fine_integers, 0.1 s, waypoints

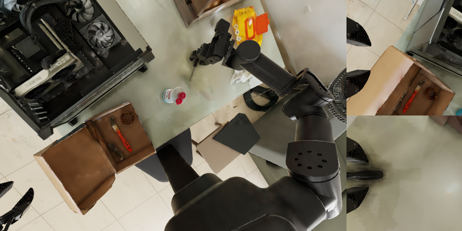R 363 -359 11, 0 0 -100, -77 -64 0, 42. L 289 408 325, 16 -25 -96, -85 -53 0, 42. Camera 361 21 870, -20 -15 -97, -48 -85 24
36280,-35851,1120,-28407,13380,-51,4177,28917,40763,32532,25988,-14418,3917,4189

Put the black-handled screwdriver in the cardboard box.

36377,-35848,1121,-28443,13342,34,4220,28925,40705,32520,25883,-14571,4034,4194
